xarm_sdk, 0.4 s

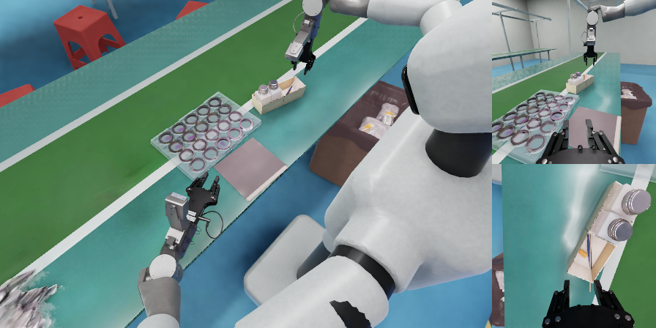R 511 -419 150, 0 0 -100, 98 20 0, 39. L 386 161 171, 39 -92 0, -92 -39 1, 27. Camera 67 351 821, 37 -38 -85, -72 -70 0
right.set_servo_cartesian([510.8, -418.8, 150.2, 179.8, -0.2, 101.5])
right.set_gripper_position(474)
left.set_servo_cartesian([386.0, 161.1, 171.1, 89.1, -89.7, 23.7])
left.set_gripper_position(325)

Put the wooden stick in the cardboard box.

right.set_servo_cartesian([511.7, -419.2, 152.1, 179.6, -0.1, 101.4])
right.set_gripper_position(482)
left.set_servo_cartesian([386.1, 161.0, 171.2, 89.2, -89.7, 23.6])
left.set_gripper_position(334)
